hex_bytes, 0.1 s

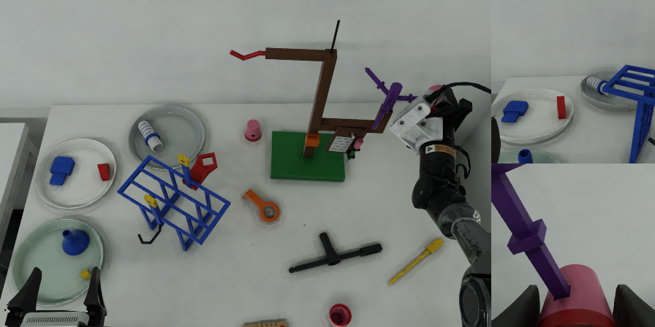R 367 668 522, 26 8 96, 37 -93 -2, 41. L -294 713 195, -2 8 100, 100 2 2, 89. Camera 912, 0 87 50, 100 0 0

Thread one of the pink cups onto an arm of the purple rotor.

8237FE7FA800800800AE3800800800800800800000
